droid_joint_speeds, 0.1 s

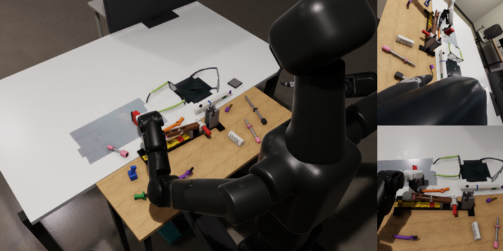R joints -1 -85 31 -28 8 1 -36, 368 -316 197, 46 75 -47, 74 -3 68, 24, tips -31 85 170, -32 133 176, -33 99 117, -52 101 114, -69 103 109. L joints -46 16 -16 17 58 9 -57, 546 109 31, -1 -27 -96, 97 -24 5, 24, tips -7 88 173, -7 135 184, 6 98 122, 25 101 123, 44 103 122. Camera -267 552 1054, 55 -39 -74, -58 -81 0

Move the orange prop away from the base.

[0.00, 0.00, 0.00, 0.00, 0.00, 0.00, 0.00, 0.70, 0.000, 0.000, 0.000, 0.000, 0.000, 0.000, 0.000, 0.000, 0.000, 0.000, 0.000, 0.000, 0.000, 0.000, 0.000, 0.00, 0.01, 0.00, -0.02, 0.01, 0.04, -0.04, 0.71, 0.000, 0.000, 0.000, 0.000, 0.000, 0.000, 0.000, 0.000, 0.000, 0.000, 0.000, 0.000, 0.000, 0.000, 0.000]
